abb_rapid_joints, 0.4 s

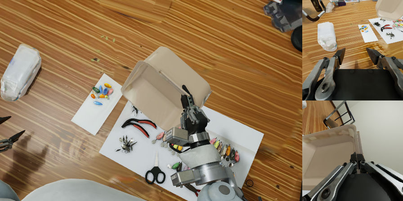R joints -59 46 -36 110 -36 -21 30, 396 14 339, 84 54 -5, 24 -30 92, 3. L joints 113 -65 -64 -80 -18 -16 50, 178 472 136, 73 -30 -61, -38 -92 0, 65. Camera 112 4 1196, 25 9 -96, 33 -94 0
T_ROB_R: MoveAbsJ [-59.1,46.0,-36.4,109.8,-36.2,-20.8,29.7], vmax, fine, tool0;
T_ROB_R: g_MoveTo 2.9;
T_ROB_L: MoveAbsJ [113.0,-65.2,-64.2,-80.2,-17.6,-16.2,50.4], vmax, fine, tool0;
T_ROB_L: g_MoveTo 64.6;

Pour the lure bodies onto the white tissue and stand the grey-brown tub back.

T_ROB_R: MoveAbsJ [-63.9,43.5,-28.6,114.4,-25.4,-22.8,27.1], vmax, fine, tool0;
T_ROB_R: g_MoveTo 0.0;
T_ROB_L: g_MoveTo 65.4;
